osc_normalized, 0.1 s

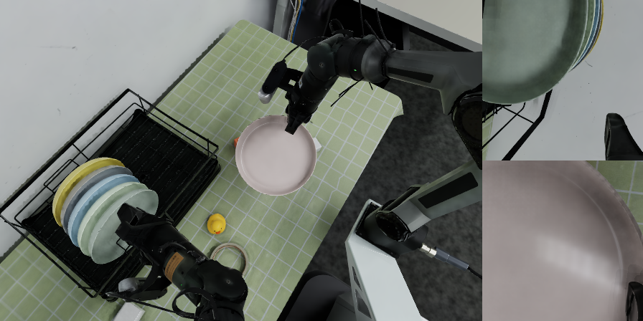R 277 -397 173, 13 1 -99, 12 -99 1, 5. L 399 -28 254, 94 -12 -32, 34 27 90, 22. Camera 179 -13 773, 21 -35 -91, -84 -55 2

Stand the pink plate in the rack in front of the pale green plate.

[0.038, 0.004, 0.076, -0.076, -0.075, 0.027, 1.00, -0.021, -0.023, 0.051, -0.108, 0.028, -0.004, 0.54]
